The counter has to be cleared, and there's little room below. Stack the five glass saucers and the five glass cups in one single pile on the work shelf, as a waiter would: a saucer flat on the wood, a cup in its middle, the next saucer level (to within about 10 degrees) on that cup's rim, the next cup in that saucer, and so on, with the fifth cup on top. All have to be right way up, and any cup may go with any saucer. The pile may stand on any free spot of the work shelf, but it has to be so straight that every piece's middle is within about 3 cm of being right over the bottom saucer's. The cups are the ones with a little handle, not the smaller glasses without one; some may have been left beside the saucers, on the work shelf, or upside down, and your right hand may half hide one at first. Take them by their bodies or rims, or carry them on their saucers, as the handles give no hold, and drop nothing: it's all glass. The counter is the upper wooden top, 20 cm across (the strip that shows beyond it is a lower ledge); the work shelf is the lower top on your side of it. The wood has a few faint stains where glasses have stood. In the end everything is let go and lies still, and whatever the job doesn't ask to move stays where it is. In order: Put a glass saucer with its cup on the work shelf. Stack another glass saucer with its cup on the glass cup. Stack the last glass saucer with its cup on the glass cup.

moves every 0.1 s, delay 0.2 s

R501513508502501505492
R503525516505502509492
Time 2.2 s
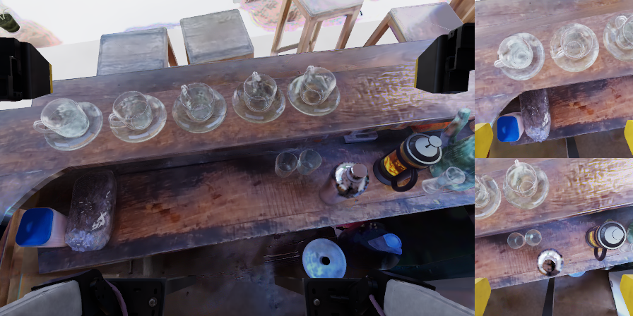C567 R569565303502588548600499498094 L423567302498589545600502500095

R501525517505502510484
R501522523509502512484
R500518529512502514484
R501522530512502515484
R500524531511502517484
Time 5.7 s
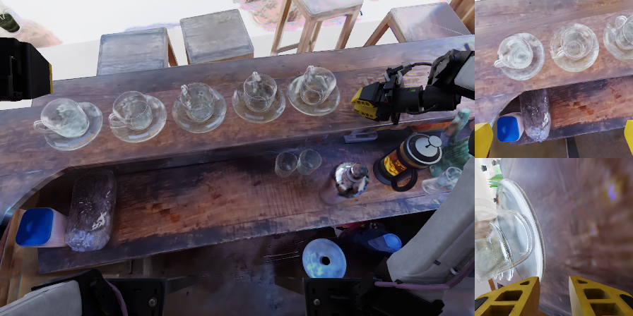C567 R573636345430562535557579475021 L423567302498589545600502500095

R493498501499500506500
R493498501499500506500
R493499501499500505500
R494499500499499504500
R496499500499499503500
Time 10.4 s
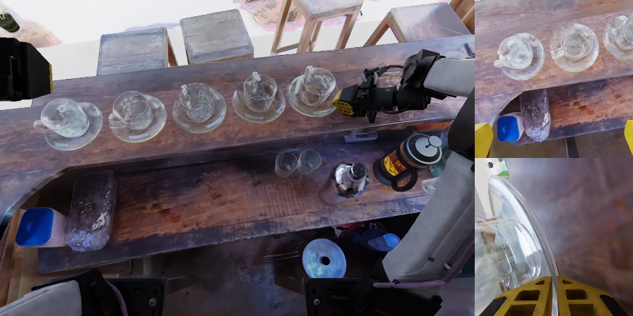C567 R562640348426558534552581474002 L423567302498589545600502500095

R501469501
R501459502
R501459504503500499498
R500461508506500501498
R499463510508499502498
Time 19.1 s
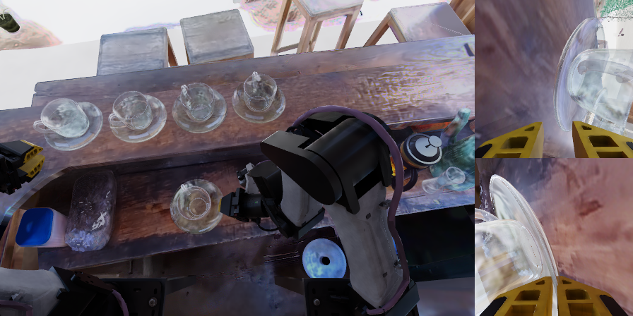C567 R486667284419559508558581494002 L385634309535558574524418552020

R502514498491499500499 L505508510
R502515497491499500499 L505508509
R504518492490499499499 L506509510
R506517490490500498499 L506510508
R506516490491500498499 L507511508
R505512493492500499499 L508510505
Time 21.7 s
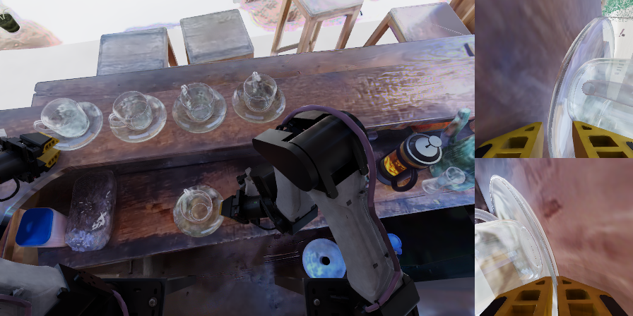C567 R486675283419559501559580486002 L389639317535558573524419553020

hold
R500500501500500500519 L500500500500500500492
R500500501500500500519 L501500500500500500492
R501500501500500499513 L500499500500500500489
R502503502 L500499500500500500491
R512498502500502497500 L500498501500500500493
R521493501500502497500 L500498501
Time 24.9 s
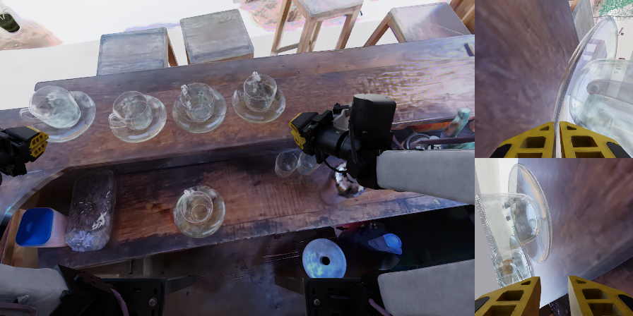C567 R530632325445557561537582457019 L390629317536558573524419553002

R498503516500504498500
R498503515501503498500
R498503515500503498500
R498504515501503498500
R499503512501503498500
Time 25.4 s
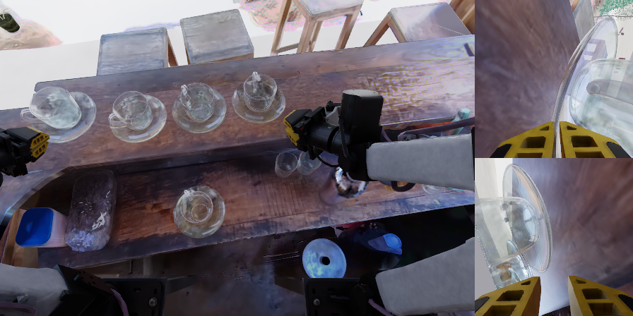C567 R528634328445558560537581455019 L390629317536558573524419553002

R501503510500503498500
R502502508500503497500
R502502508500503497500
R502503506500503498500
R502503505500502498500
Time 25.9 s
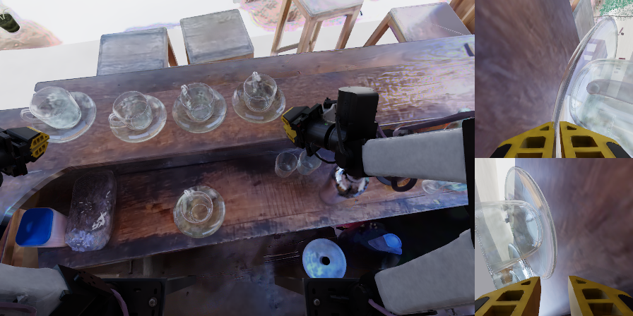C567 R527634330446558561537582455019 L390629317536558573524419553002

R502503505
R501501504
R500500502
R500500500
hold
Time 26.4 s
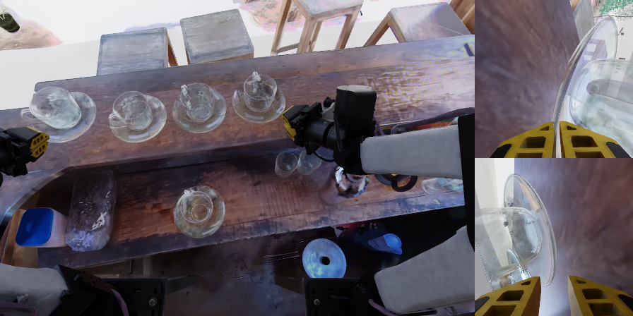C567 R527634331448559562537581455019 L390629317536558573524419553002

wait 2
R496504504 L499489504
R492508509 L499478508
R491508509 L508466507499502500499
R494504507 L518458503499505500499
R498499505 L522462498499505499499
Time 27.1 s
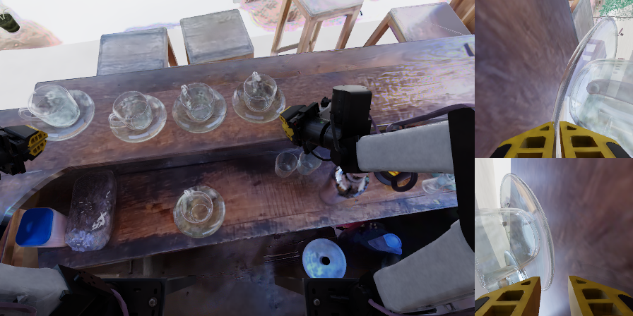C567 R526636332448559561538580454019 L389627318536558573523419553002

R499497505 L528469489498507499499
R499499505 L534477482498508499499
R498500504 L542480477498510498499
R498501503 L536485480499509499499
R498501502 L540490477498510498499
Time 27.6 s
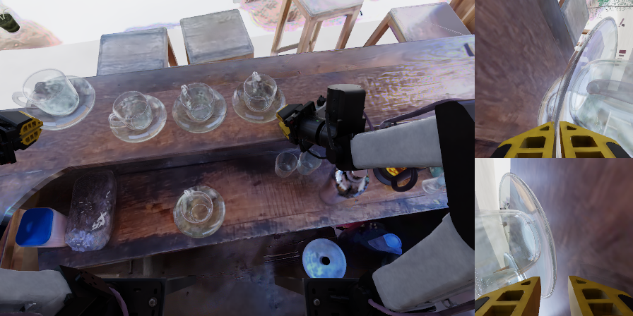C567 R525637334448559562538581455019 L396615318541558570527419552002

R498501502 L542494475498511497499
R498501503 L548494471498512497499
R499500503 L541494475499510497499
R499500503 L541495475500511497499
R498500503 L542499474500512497499
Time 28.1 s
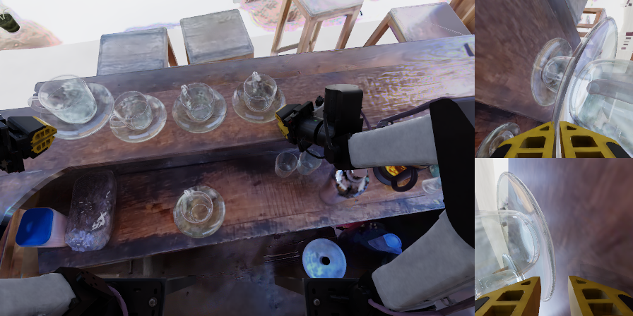C567 R524638334448559562538581455019 L409611310548560564533420550002

R498501503 L548501471499513496499
R498500502 L542500475499511496499
R498500503 L541503475499511496499
R498500503 L541507475500512496499
R498501503 L546512471499514495499
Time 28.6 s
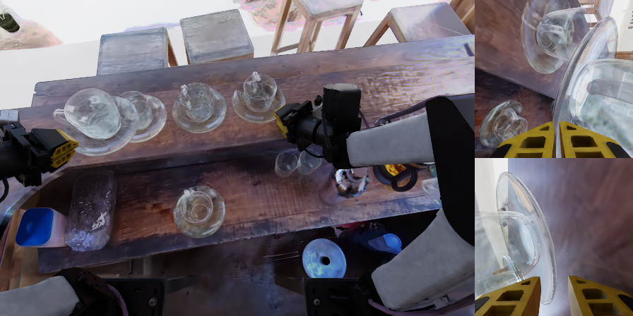C567 R524638335448559562538581455019 L421611303554560558540420546002

R499501502 L539509476499512495499
R499501502 L537512477499512496499
R498500503 L536517478500512496499
R498500503 L540523475499513496499
R498500502 L532518479499511496499
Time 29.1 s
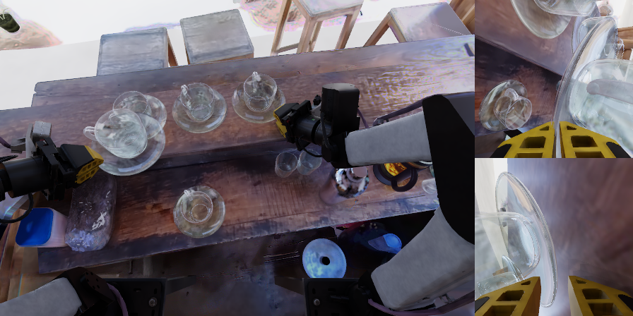C567 R523638336448559562538581455019 L433616295562561550545421540002

R499501502 L529519482500510497499
R499501502 L528522484502511497499
R498501503 L533530480501512497499
R498501502 L527523483500510497499
R498501502 L525525484500510497499
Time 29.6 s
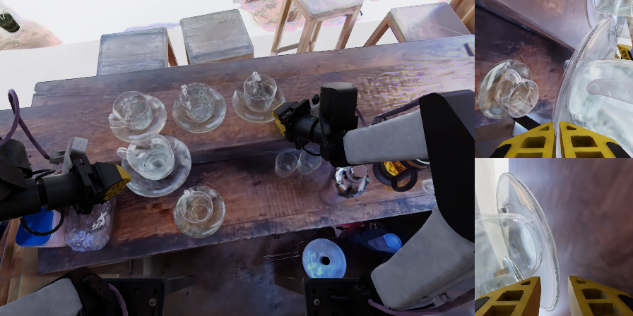C567 R523639336448559562538581455019 L444625289569561540550421534002

R499501502 L523526486500509497499
R499501502 L525529484499510496499
R498501503 L523527483498508496499
R498501502 L518522487499506497499
R498501502 L515518490500505497499
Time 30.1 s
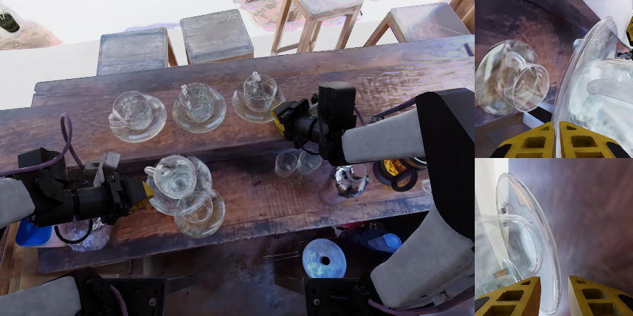C567 R522639337448559562538581455019 L453636284574561530554421528002

R499501502 L514515490499504497499
L511511490498503496499
L510509489497502496499
R499501501 L508509489497501496499
R498501501 L509510488496501496499
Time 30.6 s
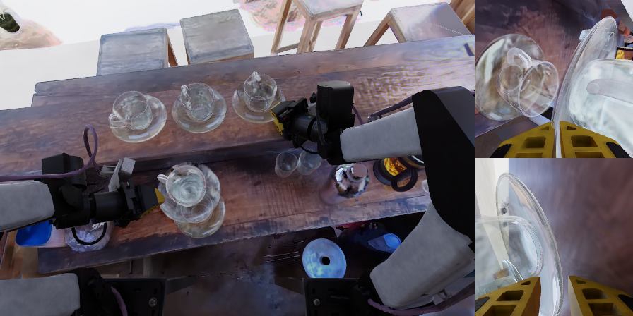C567 R522639338448559562538581455019 L456642283575561527556421522002

R498501501 L510510486495501495499
L510510487495502495499
R500501501 L509508487495502496499
L509505487496501496499
L508502487496501496499
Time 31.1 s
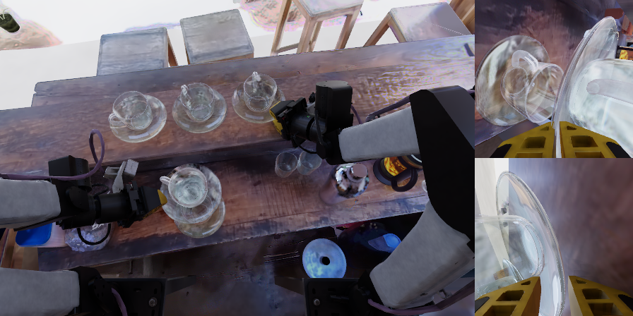C567 R521639338448559562538581455019 L457646283575561527557420522002

L508502486495501496499
L508501486495501495499
L508501486495501495499
L507501487495501496499
L506500490496501497499
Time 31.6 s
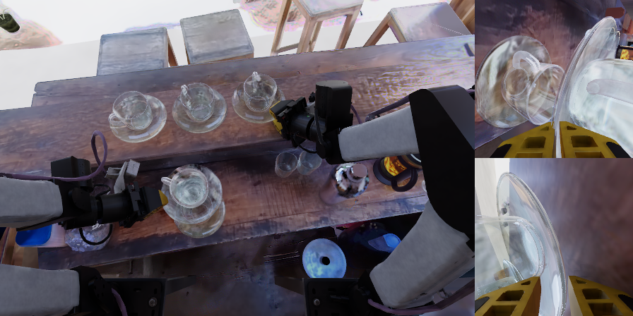C567 R521639338448558562538581455019 L457647283575560527556420521002

L504499494498500498499
L502499496
L501500498
hold
hold
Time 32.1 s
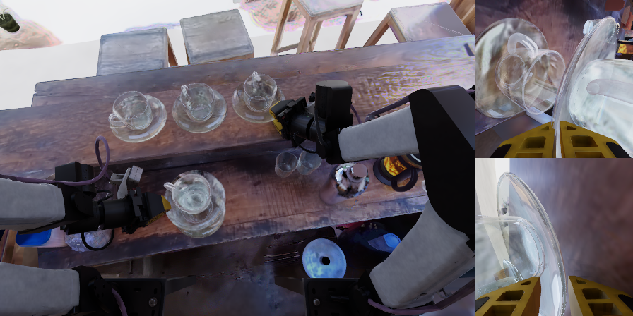C567 R521639338448558562538581455019 L459647279577559524554419524002

hold
hold
hold
hold
hold
hold
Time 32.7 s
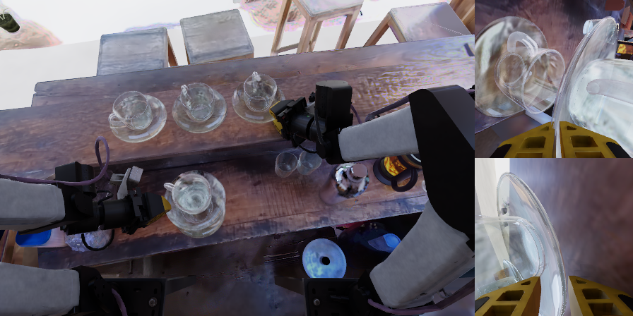C567 R521639338448558562538581455019 L459647279577559524554419525002

R500501499499500500492 L499512499
R500500499499500500492 L499523496500500500499
R500500500499500500489 L499522496
R500498500500501500491 L498516498
R500497501500500500493 L496508505504501502499
R500497501 L496507505504501502499
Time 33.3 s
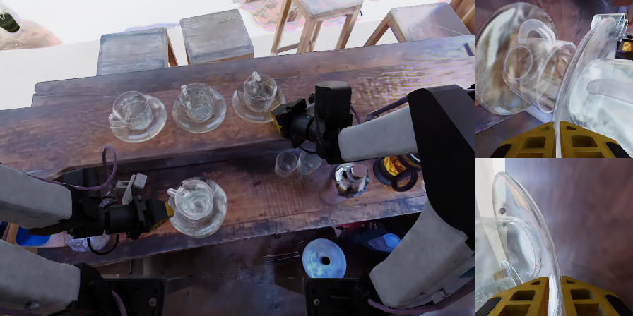C567 R521640338448559562538581454006 L460652277578558521552419528002

R499497501 L497508503
R500489501 L497507503
R500483500 L497507503
R500481500 L497506503
R499477501 L497505502
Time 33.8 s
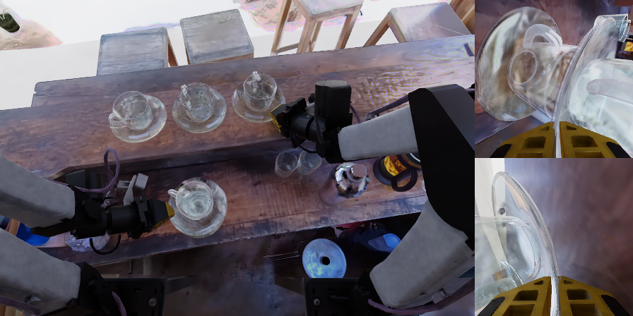C567 R521640338448560561538580453004 L460654278578558522553419526002

R499475503504500501497 L497505502
R498473505505500501497 L497504502
R497471506506499501497 L497504501
R496469508507499502497 L497504501
R496467510508499502497 L498505501
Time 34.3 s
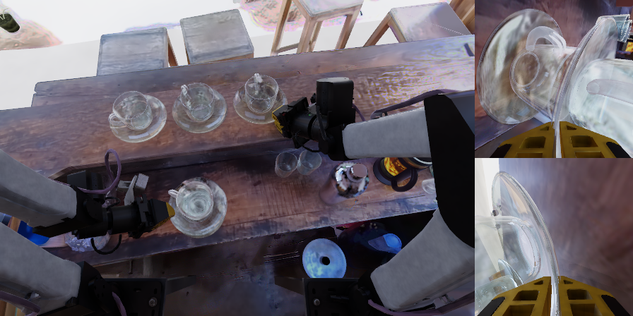C567 R522639336450564558538577449004 L459655278578558523553419525002

R495466511509499503497 L498505501
R495467512510498503497 L498504501
R494467513511498503497 L498503501
R494468515512498503497 L498503501
R494468515512498503497 L498502500
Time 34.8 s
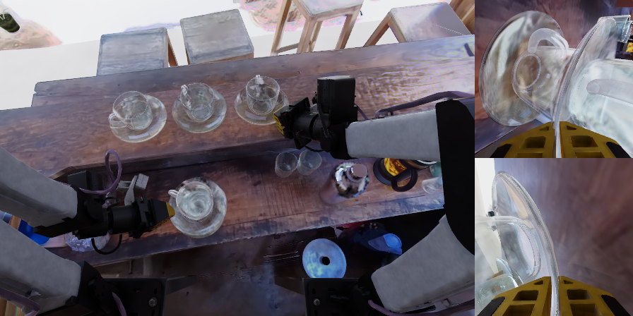C567 R523638334451567556539574446004 L459656278578558523554419524002

R494468515512498503497 L498502500
R494468515512498503497 L498502500
R494470514511498503497 L498502500
R494475512510498503497 L499502500
R495484508507498502497
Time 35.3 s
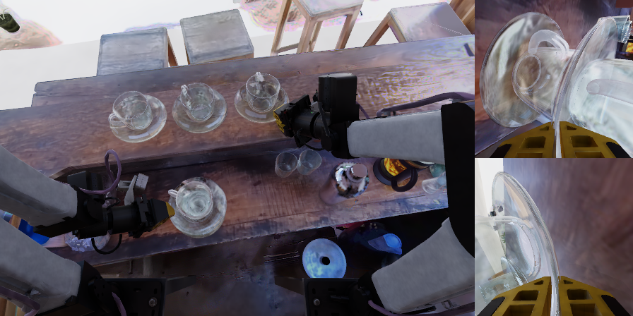C567 R522635336451565558538576448004 L459656278578558523553419524002

R496493504504498501497 L499501499
R498498501
L499501498
L499501499
hold
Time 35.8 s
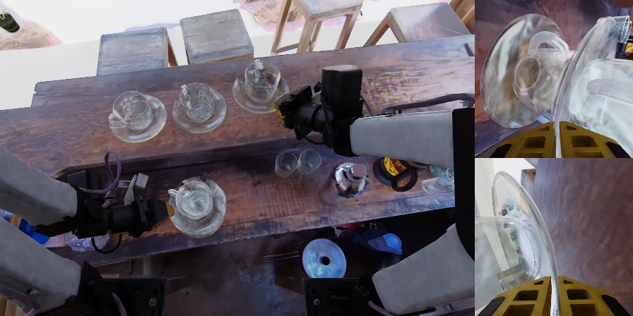C567 R521630338449560562537580453004 L459656278578558523553419524002

hold
hold
R500497489500497500497 L499501499499500501527
R499493479500495500497 L499501499500500501527
R498489465499492500497 L499501499500500501518
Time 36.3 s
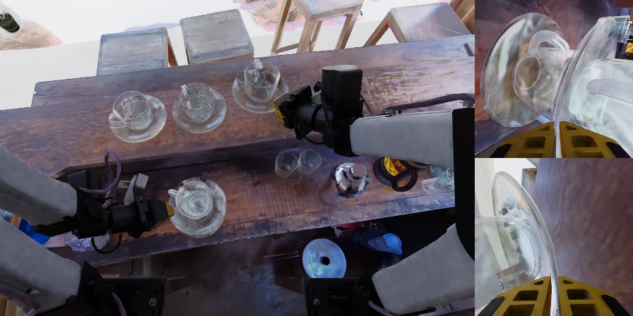C567 R521630338448559562538581454004 L459656278578558523553419524006

R498491452497489500497
R499501456494490499497
R495508453492489498497 L496499499
R492513450491488498497 L494497498
R490513444490487498497 L492495498
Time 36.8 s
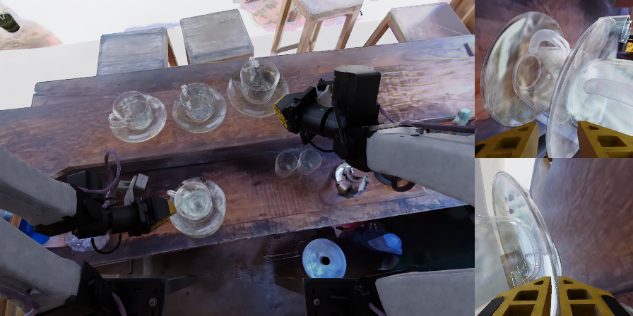C567 R519620330441554560541584465004 L459656278578558523553419524028

R483514443491485498497 L490493497
R478515446491485498497 L488491495
R475518447491485498497 L488491493
R474520448490485498497 L484488496498497501500
R475520450490486498497 L481486500498493501500
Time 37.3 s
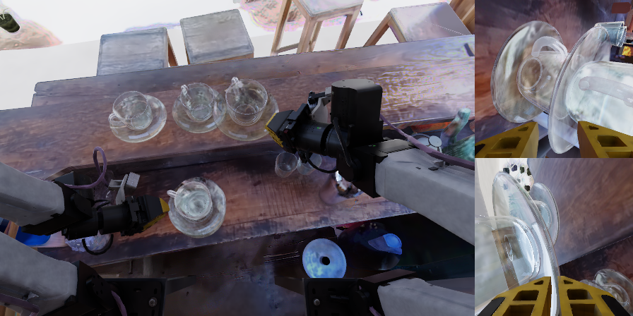C567 R512617315433555550548583473004 L455653279578557526552418524028

R476520452491486497497 L477485504498490501500
R476519452492487497497 L477486508498488501500
R476519452492487497497 L478487510497487500500
R478518454492488497497 L479487512497487500500
R480520458492490496497 L475484517497483500500
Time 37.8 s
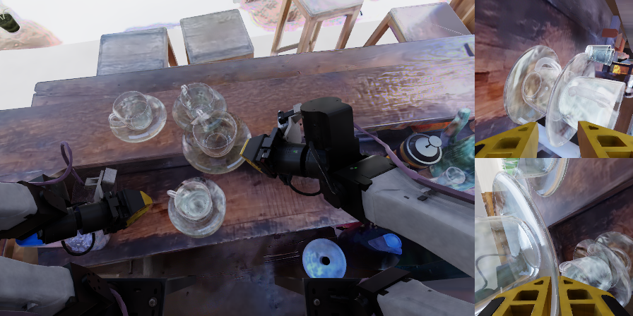C567 R499618300424556534554583483004 L446647282573557537550418528028

R481521461492491496497 L470482522498479500500
R491521472493496496497 L478487517497484499500
R495522479493498496497 L476487520498482499500
R497524483494499496497 L473485524499480499500
R500523488495501495497 L476487521500483500500
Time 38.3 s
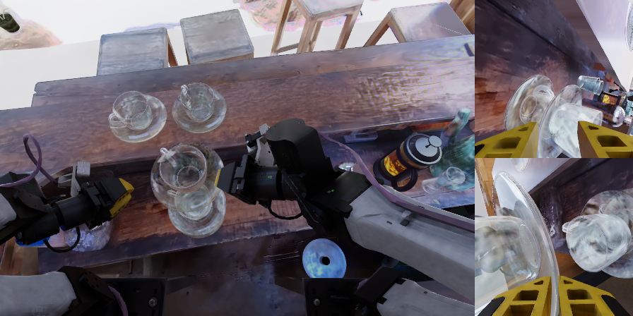C567 R487619285420557518556582492004 L437641288563558551543418538028

R502526489494501495497 L473485525501482501500
R505528492494502495497 L471486528500479500500
R507527494494503495497 L475489524500483501500
R506527493494502495497 L473488530500482503500
R506524493494502496497 L475490532499482503500
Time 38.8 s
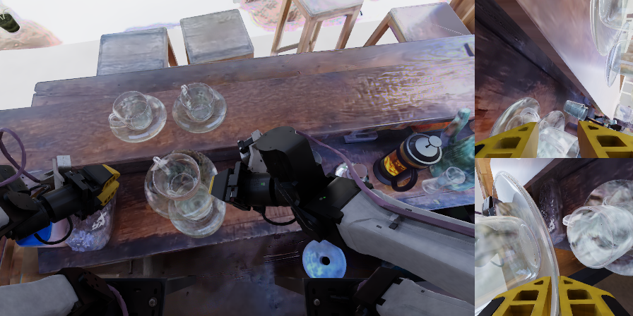C567 R485621283419557516556582494004 L430636295553557563532418547028

R506523494494502496497 L475489534500482504500
R507523493494502496497 L482490535501486504500
R507522493494502495497 L487492533502489505500
R507521492494502495497 L491495531503493505500
R508521493494502495497 L492497526502494504500
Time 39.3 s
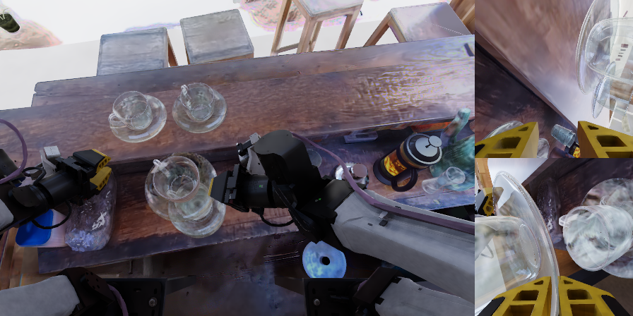C567 R484623283419556516556582494004 L426634303542558570524419553028

R508521494494503495497 L491499523502494504500
R509521494494503495497 L492497522502495504500
R509521494494503495497 L493497521503496504500
R508519494494502495497 L493497521503496504500
R505512496496501497497 L494497520503496505500
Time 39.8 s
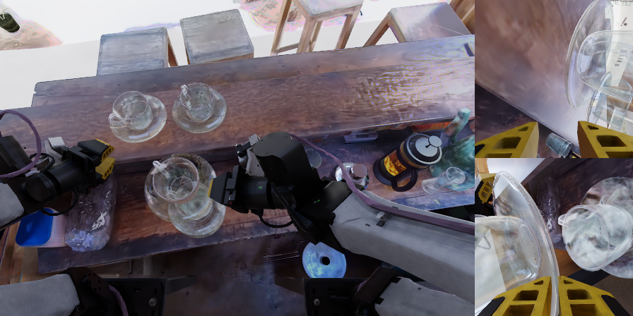C567 R484625282419557515557582493004 L426634309540558571522419554028

R502505498 L493497518503496505500
R501502498 L492496515503497504500
R501502499 L491496513503497504500
L492497512502497504500
L492497511502497504500
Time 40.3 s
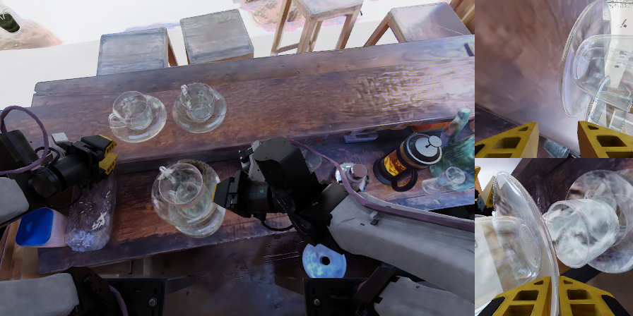C567 R486628281421560514559580489004 L427634312539558571522419554028

L492497511502497504500
L493497509503498503500
L496498506502499502500
L498499503
hold
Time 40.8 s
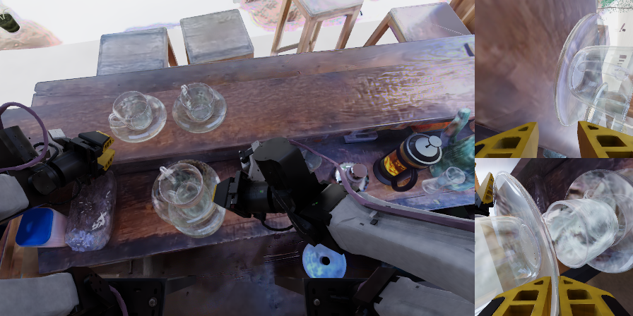C567 R486628281421560514559580489004 L425634314536558573523419553028

hold
hold
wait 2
R501511499 L504505504500500500492
R501519499499500499497 L506509508500500500492
R501519499 L505509509
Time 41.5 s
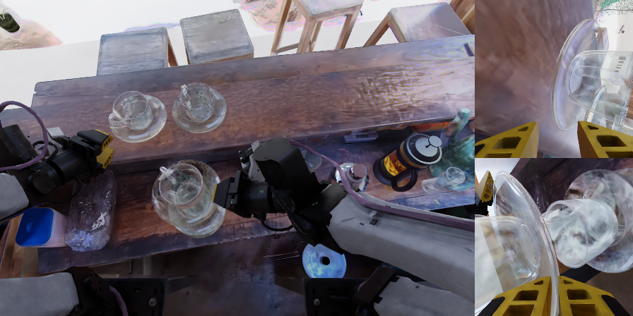C567 R486629281422560514559580489004 L425633315535558573524419553026

R498510501 L503508511
R495499506504500504497 L501506512
R493495508505500505497 L501505513
R494495507504500504497 L500503510
R496497504503500503497 L499501509
